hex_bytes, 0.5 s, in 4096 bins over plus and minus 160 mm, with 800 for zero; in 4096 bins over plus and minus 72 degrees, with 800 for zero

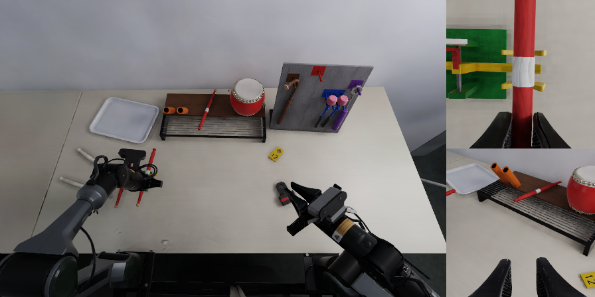R 163 583 175, -58 35 74, 79 0 62, 17. L -284 751 256, 1 97 23, 99 1 -13, 12. Camera 850, -2 89 45, 100 2 0

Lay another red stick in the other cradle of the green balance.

800800800800800800D4C81B8027FA7F88277F0FFF
